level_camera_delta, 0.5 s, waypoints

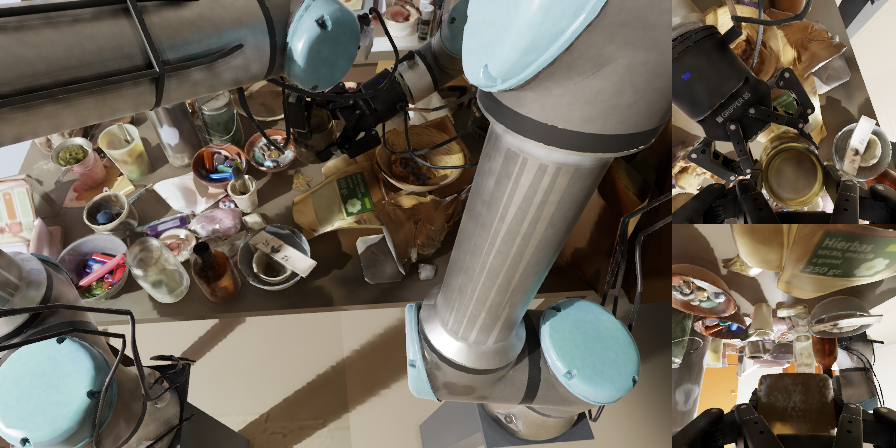R -47 543 509, -86 34 -38, 41 0 -91, 66. L -46 493 509, -1 100 0, -30 -1 -95, 64. Camera 724, -1 85 53, 100 1 0

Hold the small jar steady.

R500500499499501500460 L500500499500426500460
